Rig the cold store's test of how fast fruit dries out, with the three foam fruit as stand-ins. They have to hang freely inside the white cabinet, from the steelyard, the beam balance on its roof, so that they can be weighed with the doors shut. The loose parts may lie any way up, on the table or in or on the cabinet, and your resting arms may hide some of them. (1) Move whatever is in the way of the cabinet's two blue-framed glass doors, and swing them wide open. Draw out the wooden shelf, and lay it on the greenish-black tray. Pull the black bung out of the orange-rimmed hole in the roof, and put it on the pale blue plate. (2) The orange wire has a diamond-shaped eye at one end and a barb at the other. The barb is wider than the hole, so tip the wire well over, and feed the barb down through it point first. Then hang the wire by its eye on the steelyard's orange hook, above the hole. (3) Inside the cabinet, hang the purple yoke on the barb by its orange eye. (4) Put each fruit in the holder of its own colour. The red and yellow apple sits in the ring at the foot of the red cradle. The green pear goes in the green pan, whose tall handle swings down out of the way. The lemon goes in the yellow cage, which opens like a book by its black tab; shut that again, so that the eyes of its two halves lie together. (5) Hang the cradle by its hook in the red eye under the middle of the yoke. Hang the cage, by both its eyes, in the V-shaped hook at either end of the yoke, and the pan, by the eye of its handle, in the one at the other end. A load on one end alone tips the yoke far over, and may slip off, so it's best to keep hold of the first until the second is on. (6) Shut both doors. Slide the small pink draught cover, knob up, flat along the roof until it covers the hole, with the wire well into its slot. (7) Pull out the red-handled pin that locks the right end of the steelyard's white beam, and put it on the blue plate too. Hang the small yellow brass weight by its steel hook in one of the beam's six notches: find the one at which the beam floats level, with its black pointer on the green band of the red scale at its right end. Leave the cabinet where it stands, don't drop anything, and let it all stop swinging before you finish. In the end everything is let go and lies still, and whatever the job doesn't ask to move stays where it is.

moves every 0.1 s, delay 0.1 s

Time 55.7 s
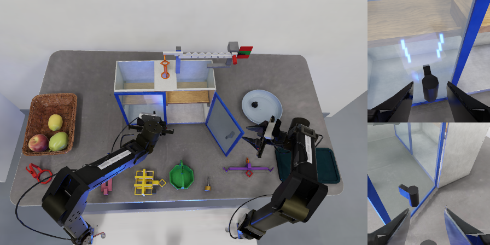C565 R575712338423549540545499589040 L486719356509553584599501488038

R497499497498501503500
R497499497498500503500
R497499497498500503500
R496499497498500503500
R497499498498501503500
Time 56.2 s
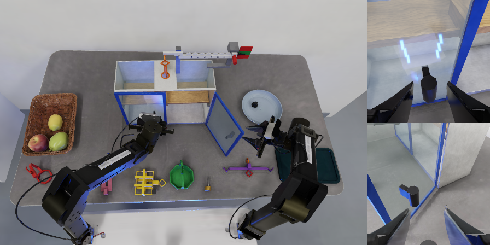C565 R575712338423549540545499589040 L487719356510553584599501488038

R497499498498501503500
R497499498498500503500
R496499497498500503500
R496499497498500503500
